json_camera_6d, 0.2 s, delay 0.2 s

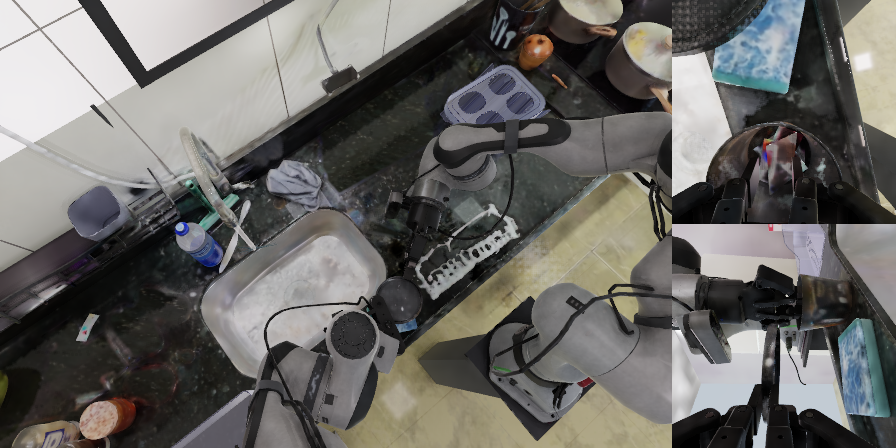R 163 115 914, -31 91 -27, 1 29 96, 10. L 29 275 927, 1 32 95, 39 87 -30, 31. Camera 1027, 0 -32 -95
{"right": {"position": [0.163, 0.115, 0.914], "rotation": [-0.950, -0.297, 0.100, 0.011, 0.290, 0.957], "gripper": 0.010}, "left": {"position": [0.029, 0.275, 0.927], "rotation": [0.922, -0.370, 0.112, 0.386, 0.872, -0.299], "gripper": 0.031}}

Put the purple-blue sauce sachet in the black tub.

{"right": {"position": [0.163, 0.115, 0.913], "rotation": [-0.949, -0.298, 0.100, 0.010, 0.291, 0.957], "gripper": 0.000}, "left": {"position": [-0.003, 0.252, 0.857], "rotation": [0.935, -0.325, 0.146, 0.354, 0.889, -0.292], "gripper": 0.037}}
